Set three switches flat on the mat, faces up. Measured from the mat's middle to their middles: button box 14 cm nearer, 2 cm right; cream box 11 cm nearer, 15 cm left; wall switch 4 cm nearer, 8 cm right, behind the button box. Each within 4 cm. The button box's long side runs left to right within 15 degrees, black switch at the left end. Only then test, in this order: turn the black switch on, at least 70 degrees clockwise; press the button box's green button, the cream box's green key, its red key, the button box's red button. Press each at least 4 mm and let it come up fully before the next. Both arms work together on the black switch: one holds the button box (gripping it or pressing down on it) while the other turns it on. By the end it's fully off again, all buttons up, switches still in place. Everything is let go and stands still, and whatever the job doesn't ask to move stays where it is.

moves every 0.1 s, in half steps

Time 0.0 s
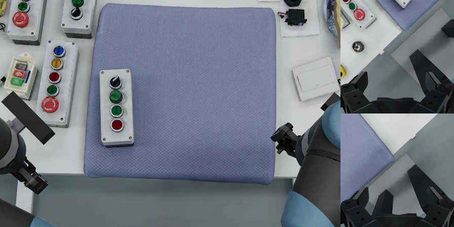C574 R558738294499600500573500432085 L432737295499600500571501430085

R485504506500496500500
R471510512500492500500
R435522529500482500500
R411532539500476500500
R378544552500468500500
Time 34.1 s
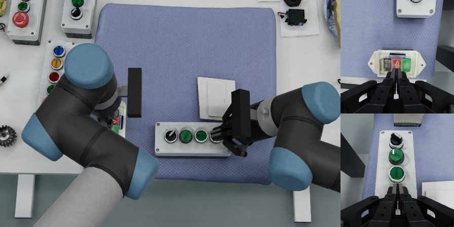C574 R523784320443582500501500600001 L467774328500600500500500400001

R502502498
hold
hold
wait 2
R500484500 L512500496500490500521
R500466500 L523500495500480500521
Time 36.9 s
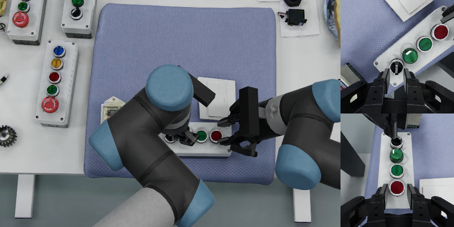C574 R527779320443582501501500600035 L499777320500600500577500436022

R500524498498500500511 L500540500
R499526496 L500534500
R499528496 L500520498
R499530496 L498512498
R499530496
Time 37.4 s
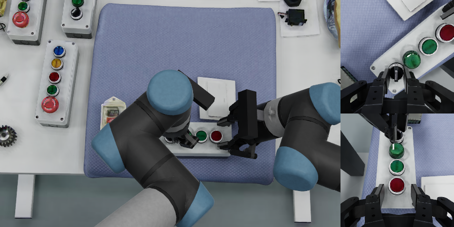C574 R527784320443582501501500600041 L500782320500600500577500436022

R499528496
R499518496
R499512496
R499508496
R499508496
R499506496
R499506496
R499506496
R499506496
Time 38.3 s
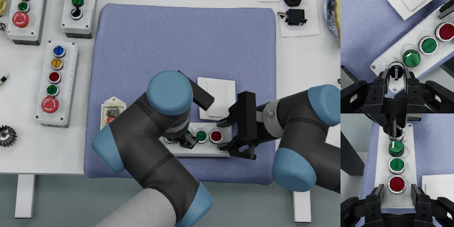C574 R527786320443582501501500600041 L499783319500600500577500436022

R499506496 L500498500500502500478
R499506496 L500498500500502500478
R499506496 L500498500500500500478
R499506496 L502498500500500500493
R499506496 L502498500500488500493
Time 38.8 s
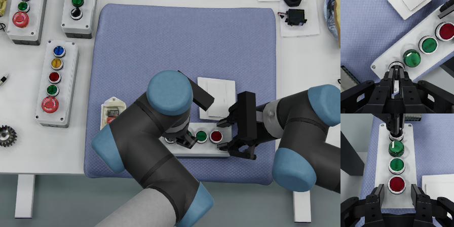C574 R527786320443582501501500600041 L499783319500600499577500436007

R499506496 L500498500500478500493
R499506496 L500498500500446500493
R499506496 L502498500500424500493
R499506496 L502498500500400500493
R499506496 L500498500500392500493
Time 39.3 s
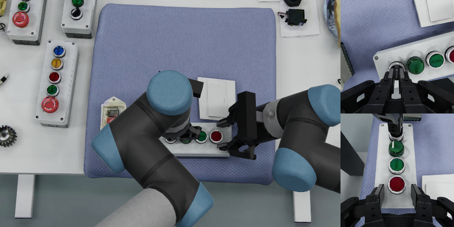C574 R527786320443582501501500600041 L499783319500600499598500482007

R499506496 L500498500500386500493
R499506496 L500498500500386502493
R499506496 L500498500500394502493
R499506496 L500498500500404502493
R499506496 L500498502502430500493
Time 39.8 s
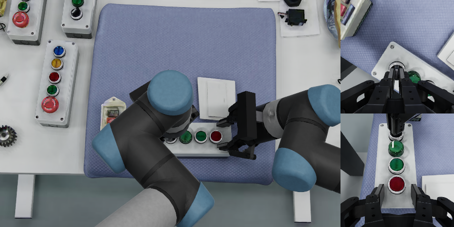C574 R527786320443582501501500600041 L499783319500600499580501559007

R499506496 L500498502502452500493
R499506496 L500498500502478500493
R499506496 L500498500500490500493
R499506496
R499506496
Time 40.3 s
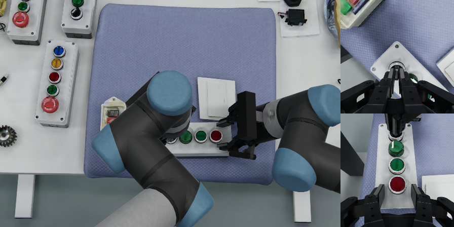C574 R526786320443582501501499600041 L499783319500600500570500571007

R499506496
R499506496
R499506496
R499506496
R499506496498500500540 L500498500500500500540
R499506496498500500540 L500496500500500500540
R499494496498500500540 L500496500500500500540
R499482496498500500529 L500496502500500500540
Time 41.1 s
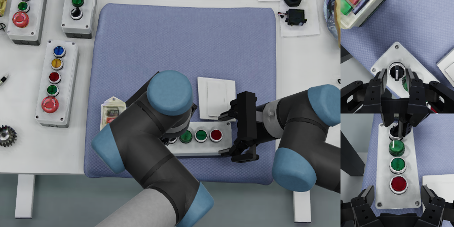C574 R526786320443582501501500600075 L499782319500600500570500571036

R506452497498500500516 L500480502500500500540
R510428499 L500464500500500500540
R528416500 L482428501500500500531
R540420500 L464402501500500500519
R542444500 L430394502502502500507
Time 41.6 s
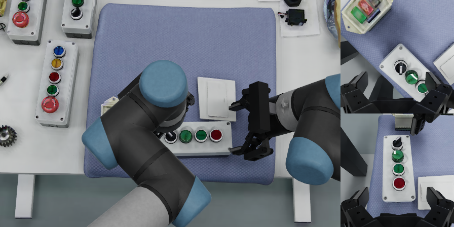C574 R531771319443582500501501600085 L495769320500600499570501571085

R530460500 L409406501
R516482500 L419436501
R508490501 L443454500
L476480499
L488490500
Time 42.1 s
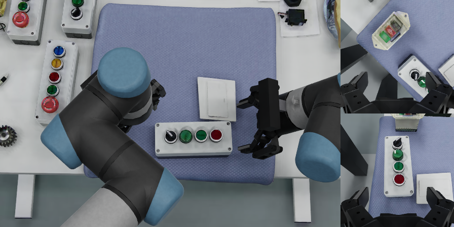C574 R534767319443582500501501600085 L482758320500600500571500571085

hold
hold
hold
hold
hold
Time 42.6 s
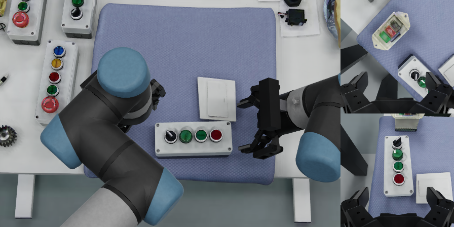C574 R534767319443582500501501600085 L482758320500600500571500571085

hold
hold
hold
hold
hold
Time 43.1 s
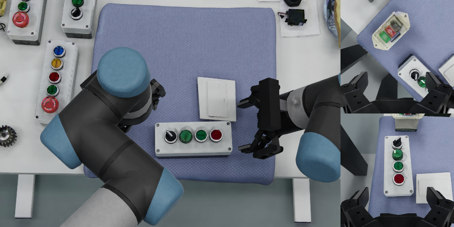C574 R534767319443582500501501600085 L482757320500600500571500571085

hold
hold
hold
hold
hold
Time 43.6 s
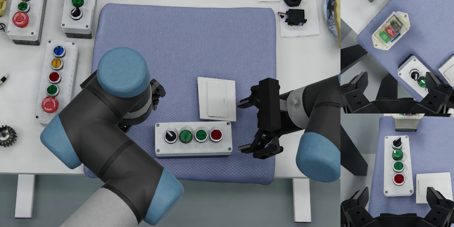C574 R534767319443582500501501600085 L482757320500600500571500571085

done
